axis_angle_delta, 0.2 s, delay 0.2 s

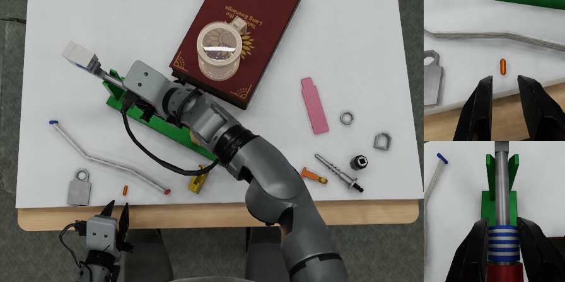R 371 106 117, 36 63 -69, 86 -50 0, 25. L 176 165 26, 85 -21 -48, -24 -97 -1, 22. Camera 125 -11 952, 18 -1 -98, -4 -100 0

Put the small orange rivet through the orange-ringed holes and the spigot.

right position: 0.0 0.0 0.0; gripper: 0.0
left position: 1.3 -0.2 -1.2; rotation: 0.06 0.67 -0.74 1.5; gripper: 2.3
